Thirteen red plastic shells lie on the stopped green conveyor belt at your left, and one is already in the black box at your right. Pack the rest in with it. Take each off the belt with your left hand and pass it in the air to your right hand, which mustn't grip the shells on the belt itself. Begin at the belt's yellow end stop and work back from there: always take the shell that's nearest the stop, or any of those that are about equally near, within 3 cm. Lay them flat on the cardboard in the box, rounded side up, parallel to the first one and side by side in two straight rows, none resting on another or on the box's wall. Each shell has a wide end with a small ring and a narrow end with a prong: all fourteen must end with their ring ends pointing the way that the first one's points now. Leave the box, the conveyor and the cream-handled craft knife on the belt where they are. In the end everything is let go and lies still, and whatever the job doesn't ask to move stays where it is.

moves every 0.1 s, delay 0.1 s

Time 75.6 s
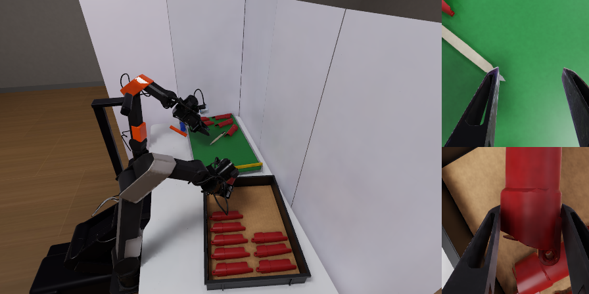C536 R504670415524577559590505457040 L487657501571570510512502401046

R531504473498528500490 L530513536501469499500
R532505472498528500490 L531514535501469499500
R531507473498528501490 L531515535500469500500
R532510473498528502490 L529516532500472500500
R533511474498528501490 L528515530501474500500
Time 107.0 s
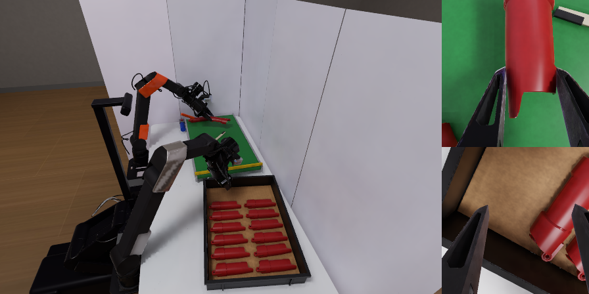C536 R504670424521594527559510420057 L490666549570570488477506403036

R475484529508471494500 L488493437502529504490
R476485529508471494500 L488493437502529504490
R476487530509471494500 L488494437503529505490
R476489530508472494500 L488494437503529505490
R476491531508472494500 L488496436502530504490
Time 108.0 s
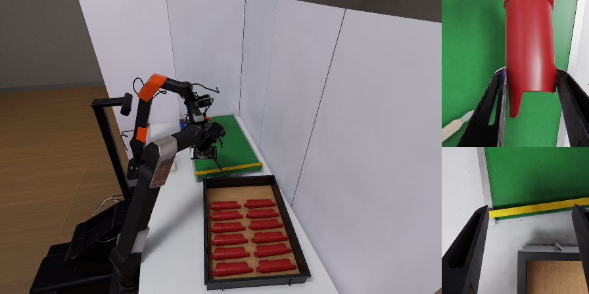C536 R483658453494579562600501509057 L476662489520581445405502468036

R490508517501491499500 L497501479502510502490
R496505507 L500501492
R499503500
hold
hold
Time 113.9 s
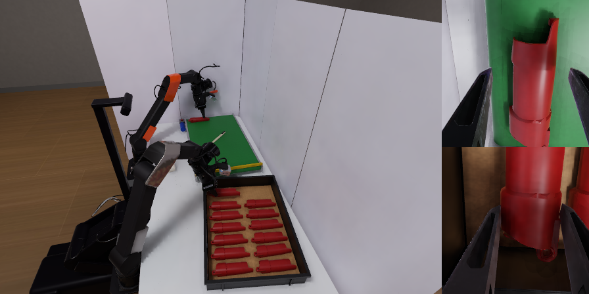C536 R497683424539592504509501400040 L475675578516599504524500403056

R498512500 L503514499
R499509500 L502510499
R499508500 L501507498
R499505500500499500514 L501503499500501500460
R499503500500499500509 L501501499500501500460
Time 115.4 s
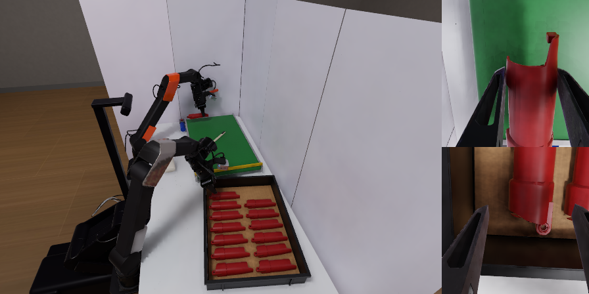C536 R496678425542591505510501401057 L475672574517599504525499403036

R464476540507491479500 L503484438502500493490
R463481541506490478500 L505487434503499492490
R463486540505490478500 L508490430503500492490
R464490540505490479500 L509491430503500492490
R466495537504491481500 L511492430503501491490
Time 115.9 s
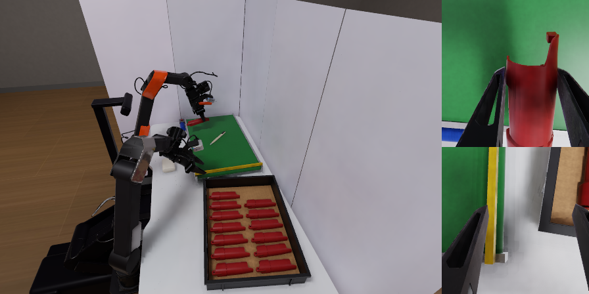C536 R483664444575563521523505403057 L478664544531595510532500405036

R469498535504492481500 L512494430503501491490
R473503531502492483500 L512495430503501491490
R476505528502493486500 L513495430504501491490
R481506524502495488500 L514496429504501491490
R484507523501495489500 L515497428503501492490
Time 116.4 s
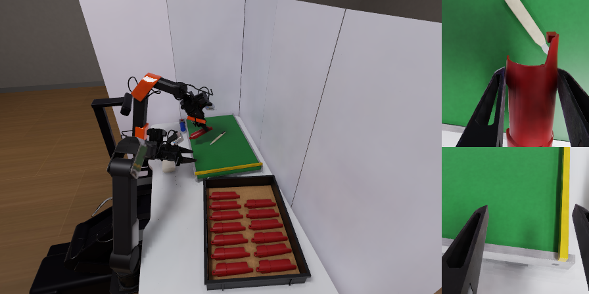C536 R472660460588534534534505406057 L484661512545587518538500407036

R487509519500496490500 L515498432503501492490
R490511517500497492500 L514499436503500493490
R495514514499497494500 L511500446502500494490
R499516511499498496500 L511501454502501495490
R500512506 L506501475
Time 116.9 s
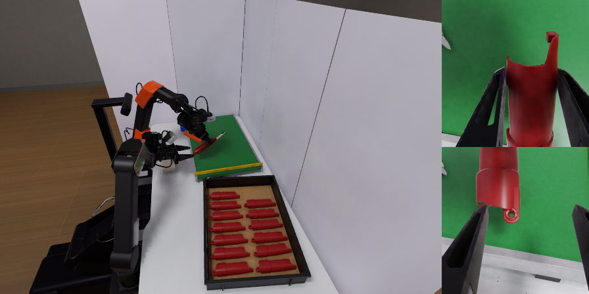C536 R469662468590519539539502408057 L490659483556579524541498409036

R499507502 L503500491
R498502501
R498501501
R498501500
R499501500
hold
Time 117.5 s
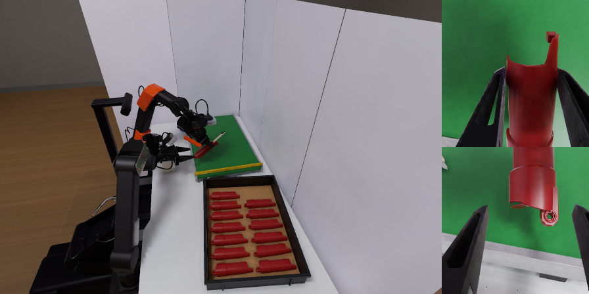C536 R469664469590519539540501408057 L491660478557579524540499408036

R499501500
R498502500
R498501500
hold
R504501501
R509502502499498499500
R515504504
R519507504
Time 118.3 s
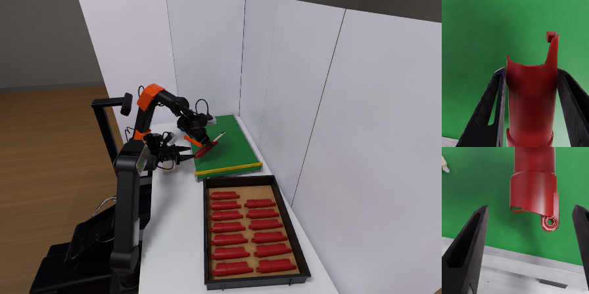C536 R470663470589518541541501409057 L491660478557578524540499408036

R518508505
R515507505
R510505504
R507505503
R504503502499500500460
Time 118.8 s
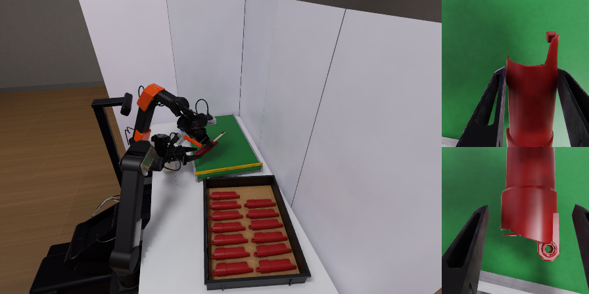C536 R477665472590518540541500409057 L491660478557578524540499408036

R502502501499500500460
R501501501499500500460
R500501501499500500461
R500502500499500500461 L499500499500500500524
R500502500499499500461 L499500499500500500524
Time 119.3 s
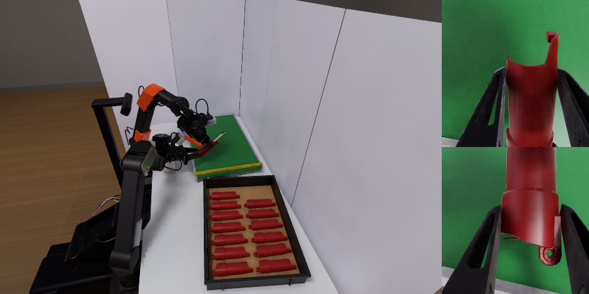C536 R478666472590519540541500409039 L492660479557578524540499408038

R500504500 L500497500500500501519
R500505500 L500494500
R500509500 L502486499
R499513499 L502482500
R504504489499502503490 L502480506499502498500
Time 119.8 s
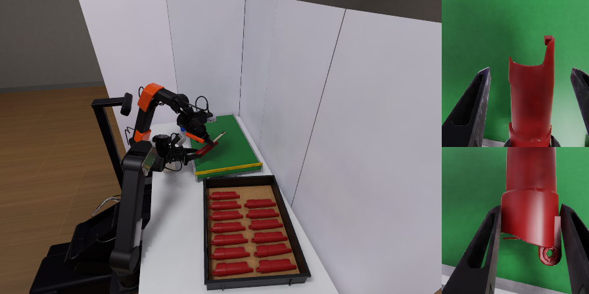C536 R477667472589518541541500409039 L491656479557579524540500408059

R510493479498504505490 L501482513500504497500
R528483467498506508490 L497488519500505496500
R543481459499508510490 L494492520500507494500
R555483453499510511490 L491498522500508495500
R559487453500511512490 L489502522500508495500
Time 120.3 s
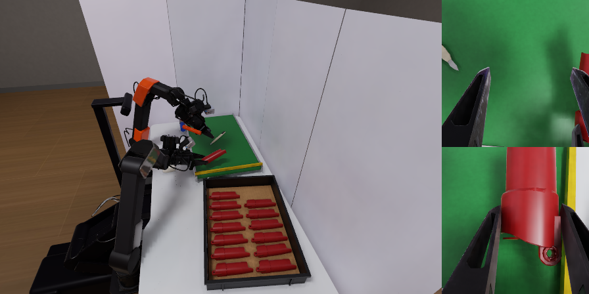C536 R488668460588534532535499406039 L491649486564574519530499405059

R561492453499512512490 L489504524501508494500
R561496454498511511490 L488506524501509494500
R561503455498511511490 L487507526500510493500
R561509455498511511490 L487509527500511492500
R557518459498510511490 L486510528501510492500
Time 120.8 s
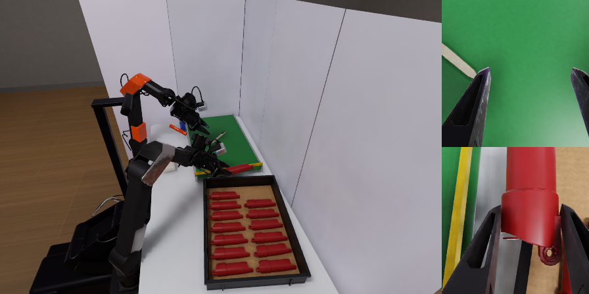C536 R516667439583553518520502402039 L487651496575566506510498401059

R551527463497510510490 L486511527501510493500
R536535474497507507490 L488510523501508494500
R523540483497504505490 L489508521501506495500
R509528492498501504490 L493506511500503498500
R502513498 L497503505
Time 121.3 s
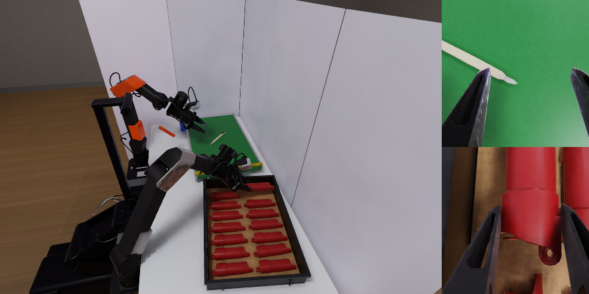C536 R534679426577563507508501400039 L482655506582557495494500400059

hold
hold
hold
hold
hold
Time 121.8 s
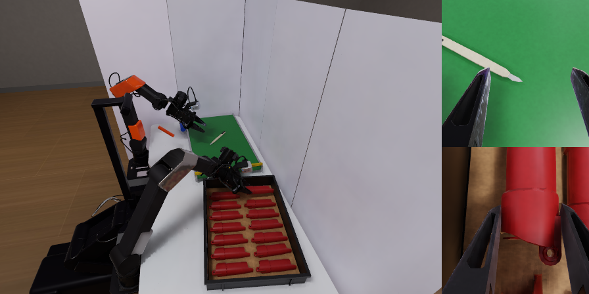C536 R534681426576565507509500400039 L482655507582557495494500400059

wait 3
R500503499
R500507499500501500490
R500511499
R499515499
R499516499
